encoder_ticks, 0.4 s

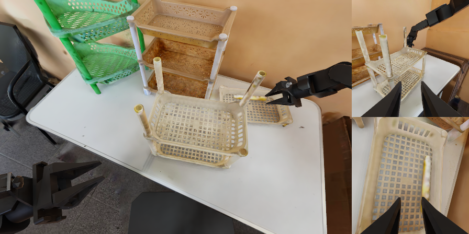R joints -58 51 84 -60 -4 47 -21, 592 -342 83, 23 54 -81, 96 1 28, 30. L joints -40 -36 20 124 36 -58 2, 279 184 265, 43 -90 -4, -90 -43 0, 29. Torso joints 40. Base. Camera 219 26 586, 50 0 -87, 0 -100 0
1386,2629,3000,1370,2005,2580,1808,30,1587,1633,2275,3457,2463,1383,2070,29,40,0,0,2048

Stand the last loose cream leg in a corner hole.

1387,2604,2992,1435,1954,2625,1825,31,1587,1633,2275,3457,2463,1383,2070,29,40,0,0,2048
